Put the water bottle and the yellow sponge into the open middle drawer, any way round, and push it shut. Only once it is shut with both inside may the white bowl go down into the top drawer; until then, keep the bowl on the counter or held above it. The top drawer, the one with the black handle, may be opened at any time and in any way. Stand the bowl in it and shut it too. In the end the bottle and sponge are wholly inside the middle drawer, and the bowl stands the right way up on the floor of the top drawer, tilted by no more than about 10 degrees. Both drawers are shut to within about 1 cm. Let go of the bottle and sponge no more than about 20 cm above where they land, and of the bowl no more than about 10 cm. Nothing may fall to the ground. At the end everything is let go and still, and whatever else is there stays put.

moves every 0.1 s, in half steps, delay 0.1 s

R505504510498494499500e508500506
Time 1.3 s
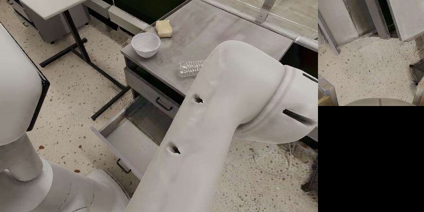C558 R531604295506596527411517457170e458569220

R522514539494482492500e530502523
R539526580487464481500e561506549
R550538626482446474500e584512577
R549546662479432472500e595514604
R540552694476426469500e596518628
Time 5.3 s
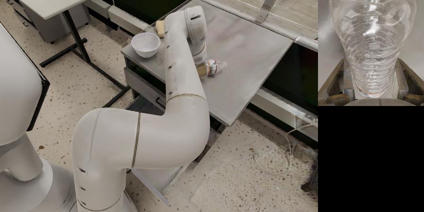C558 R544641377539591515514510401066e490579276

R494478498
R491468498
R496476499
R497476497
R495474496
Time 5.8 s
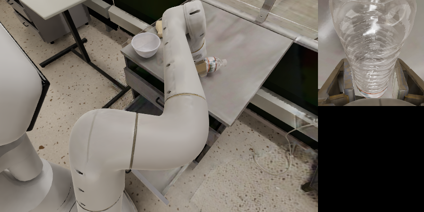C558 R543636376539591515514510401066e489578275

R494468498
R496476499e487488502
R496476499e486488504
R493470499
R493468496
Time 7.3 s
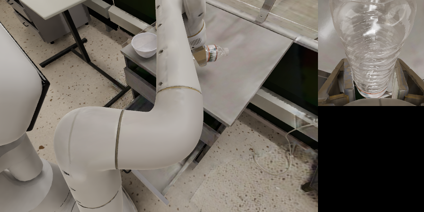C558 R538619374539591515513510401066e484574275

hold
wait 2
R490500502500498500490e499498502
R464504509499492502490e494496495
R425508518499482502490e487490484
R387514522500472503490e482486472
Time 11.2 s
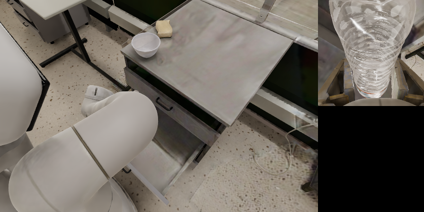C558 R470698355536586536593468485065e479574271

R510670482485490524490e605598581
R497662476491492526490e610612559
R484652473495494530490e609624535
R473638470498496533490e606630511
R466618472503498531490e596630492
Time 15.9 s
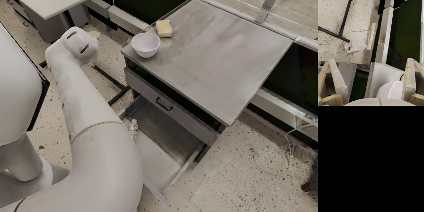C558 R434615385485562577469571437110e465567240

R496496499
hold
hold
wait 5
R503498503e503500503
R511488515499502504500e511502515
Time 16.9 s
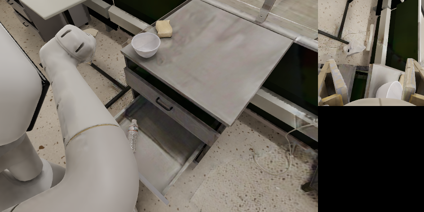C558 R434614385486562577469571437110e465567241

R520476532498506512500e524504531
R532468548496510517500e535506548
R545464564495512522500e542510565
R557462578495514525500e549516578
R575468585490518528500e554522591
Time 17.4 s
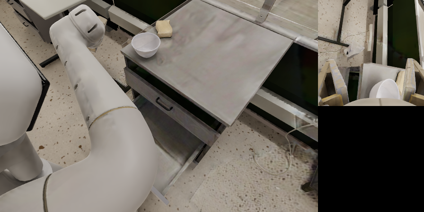C558 R443604398484562577453564439110e473570253

R591480590488520529500e557528603
R600490598485520530500e555534612
R609506600483522530500e551540619
R612518600484524528500e544546624
R611534594481524526500e540552623
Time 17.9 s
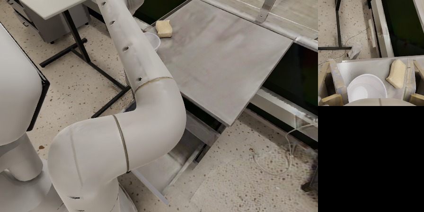C558 R470600421482567572427540445110e485578279

R609546588479522524500e531558624
R602558581479522522500e524562620
R594564572480522517500e516564614
R582566561481520516500e511564604
R569564551483518514500e506562595
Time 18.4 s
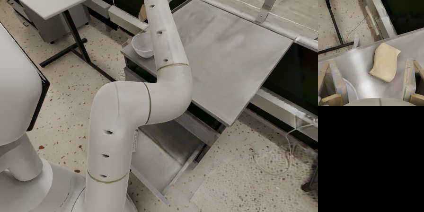C558 R497612440483576563412517456110e491592306

R557560541484514510500e500558584
R542554533486512507500e497550571
R532544527490510505500e497542556
R521532518492506504500e498532540
R513520509496504502500e498518524
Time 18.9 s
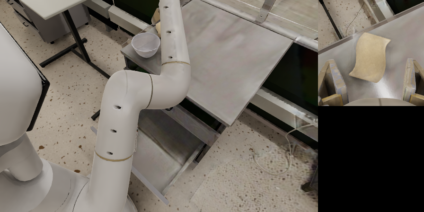C558 R509624447484582556407507464110e491603322

R503508505e498508509
hold
hold
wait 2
R499512502500500500507
R496524502500500500507
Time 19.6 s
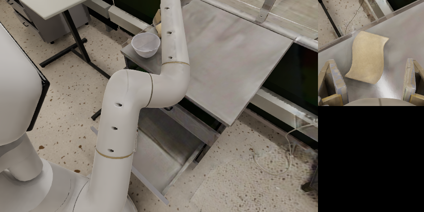C558 R509625448485582556407506465113e491605324

R494528500
R497514500
R497514503
R496520507
R496520507
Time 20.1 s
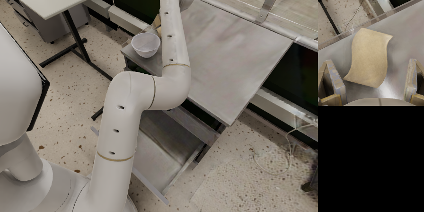C558 R508631448485582556407507465117e492605322

R498524509
R495526512
R497524510
R497522510
R498522509
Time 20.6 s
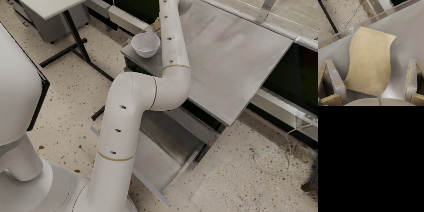C558 R508636451485582556407507465117e493607323

R496522507
R498516506
R499508504500498500460
R499504502500498500460
R499502502500500500460
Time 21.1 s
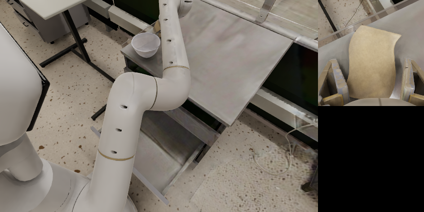C558 R508639452484582556407506464084e493608324

R497502500500500500460
R497502500500500500460
R497500500500500500460
R497500500500500500460
R499500502500500500460
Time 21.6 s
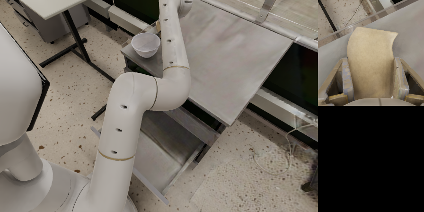C558 R508640452485582556407506465071e493608324

R500488497
R501478493
R503472490
R505470488
R505468488
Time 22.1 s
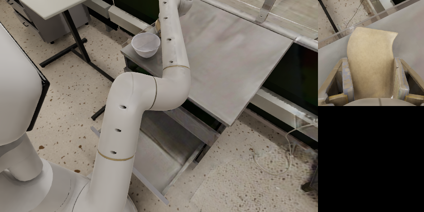C558 R507636450484582555407506465071e493607323

R505472491
R503482497
R501492498
R501494498
R501496498
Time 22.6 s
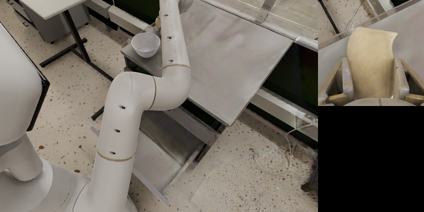C558 R508633449484582555407506465071e493606322

R501496498
R503496500
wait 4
R505500491e502498494
R519500469499498502490e515494473
R540498437500496503490e529484441
R555494405e541476406
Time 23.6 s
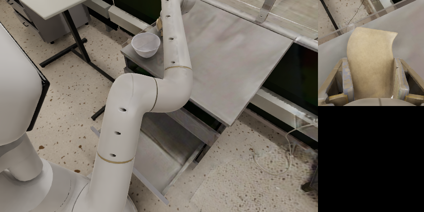C558 R511633443482582555408505462071e496604314

R564490376503496503490e544468374
R560484349503494503490e539462349
R555480327503496500490e526458330
R534476314504494498490e509454316
R515478306504492498490e487452308
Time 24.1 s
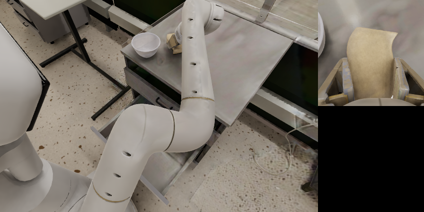C558 R522631405478581555410505456070e501595280

R497482303502492494490e463452309
R480490307501494490490e439452315
R461496317501494490490e419454329
R448506330498496490490e404456348
R441516347493496489490e395460374
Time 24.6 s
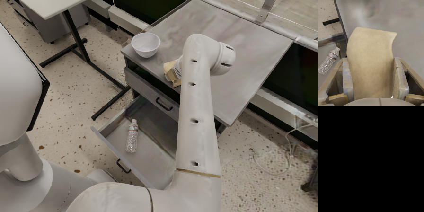C558 R514631359478582553415510449070e488584239

R440522370491496489490e394464399
R444526392492498491490e401470422
R452526415494500492490e413476442
R462522436494500495490e431482460
R476512464e460490479
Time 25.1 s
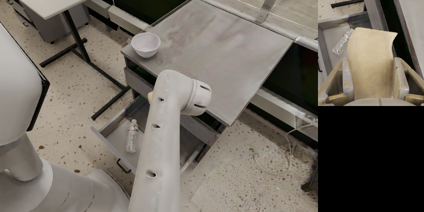C558 R500638334482587546417512445070e468578219

R490504487e484496491
hold
hold
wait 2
R510518501e510504501
R538566498500502500490e538520501
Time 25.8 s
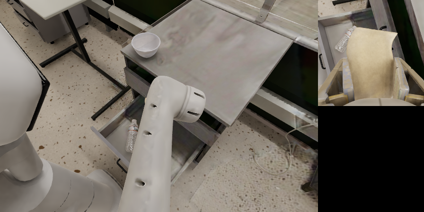C558 R499639333483587546417513446070e468579217

R570638491499504502490e578542501
R580704484498502506490e611568502
R569756474498500509490e631592503
R538790467499496510490e637614506
R495802456500490513490e633630508
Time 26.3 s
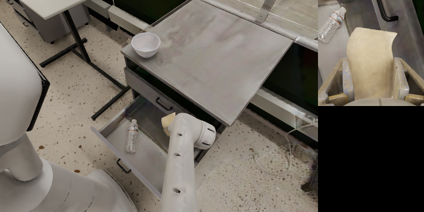C558 R517689329483586547417513446070e488595218

R449792449501486514490e621638508
R415760449503484515490e602636510
R397712452503482515490e580624510
R402656461502486513490e556600508
R431594473502492510490e533564504
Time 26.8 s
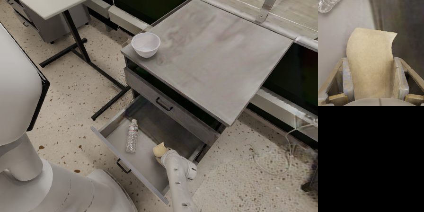C558 R500747317469583547424508436070e510621219

R468538488500496506490e513528503
R491510498
R497504500
hold
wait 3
R501500498500500500531
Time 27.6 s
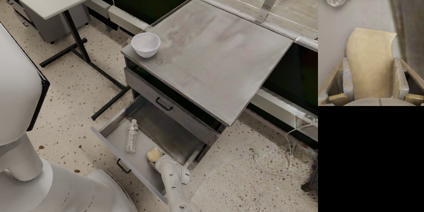C558 R496752316466582547425507434069e514628220

R501500498500500500532
R501500498500502500526
R500500500500502500506
hold
hold
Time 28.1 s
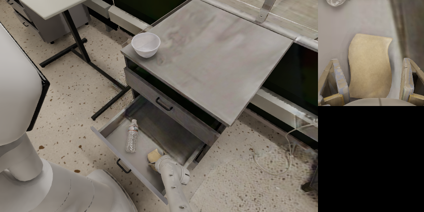C558 R496752316466582547424506435100e513627220

hold
R500488500
R501476498
R502472501
R502484501
R499494502
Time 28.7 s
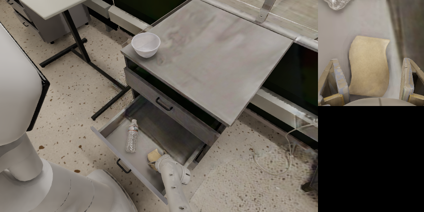C558 R496748316467582547424507435100e512625218

hold
hold
R498486499501498498500e492490494
R496456489504494493500e471462481
R495420475506490487500e443426465
R491390461507484480500e410396452
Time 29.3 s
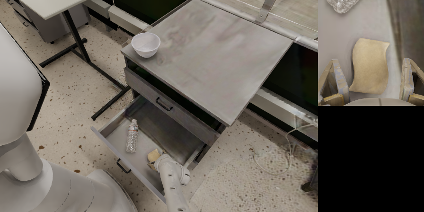C558 R494740313468582548428511432100e504616215

R482372448506480474500e378374449
R468370433503480469500e347364452
R458380423500480466500e322364462
R449398418494478466500e310374480
R445420417489480467500e308390497
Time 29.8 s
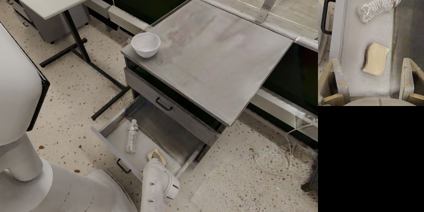C558 R483712296479587544448528419100e470589206

R445440419485482471500e317410512
R453458429484488476500e340432522
R464474443486492483500e376452526
R479486466491494489500e424474519
R493494486497498495500e467490508
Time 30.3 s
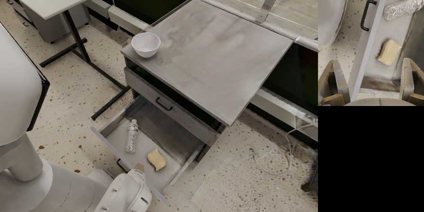C558 R471703281491594532463527411100e437572209

R497498497
hold
hold
hold
R500504497498498499500e503500500
R499514489494496500500e515504497
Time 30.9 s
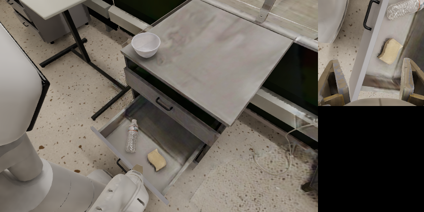C558 R471703280492595531463526411100e436572209

R497530476490494502500e536510494
R496546465486490504500e555516491
R495558456482488503500e570522491
R496566452480486502500e579526494
R499570449482484500500e588530496
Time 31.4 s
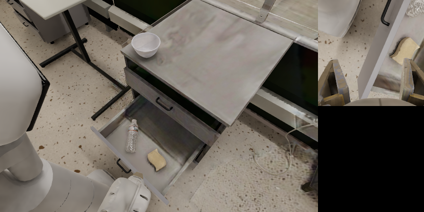C558 R471714271490598517471514405100e448575208

R503572450481482497500e592536500
R508572454481482497500e595540505
R510570461483482496500e597542509
R512566468487482494500e591542514
R511560475490482494500e581540516
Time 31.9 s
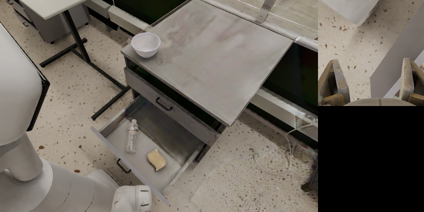C558 R474732260495600501487500401100e468584209

R510552482492484494500e572538517
R506544490494486495500e560534516
R505532491495490496500e545526515
R501520496e526516509
R500510497e512506505
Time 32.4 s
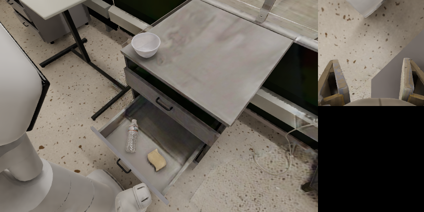C558 R476741257500600496497496400100e481590212

R500504497
hold
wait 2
R508502509503500500500
R516502519
R519502527506502500500
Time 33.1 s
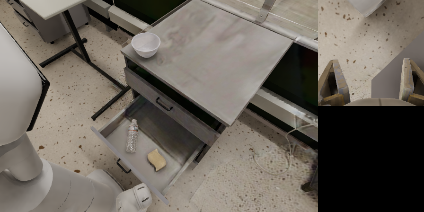C558 R478741258500600497497497400100e483591213

R519502527506502500500
R513502519
R513502519504502501500
R519502527507502501500
R524500534507502501500
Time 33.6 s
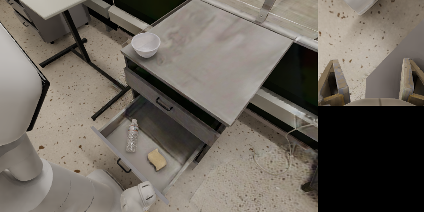C558 R481742262499600501495501400099e485593214

R523500535506502500500
R521500531506502500500
R521500531507502501500
R521500531507502501500
R523500532506502500500
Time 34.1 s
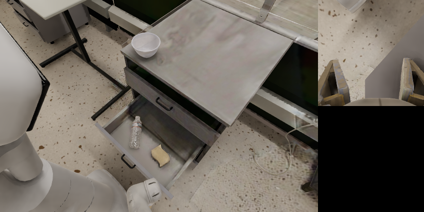C558 R486743268499600505493505400099e488595214

R523500532507502498500
R521500531507502498500
R519500530507502501500
R521502531507502501500
R523502532507504501500
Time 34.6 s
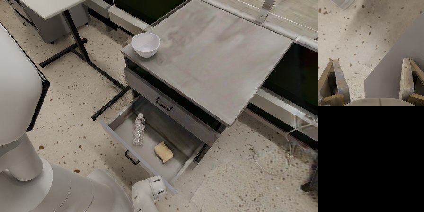C558 R490743273499600509492509401099e491597215

R523500532507502501500
R521500528
R519500530506502500500
R521500531506504500500
R523500532507504501500
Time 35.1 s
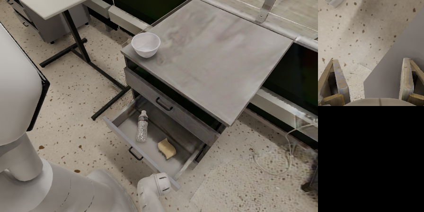C558 R495744279499599513490513401099e494599216

R523500532508502499500
R521500528506502500500
R519500530506502500500
R521500531506502500500
R523500532507502501500
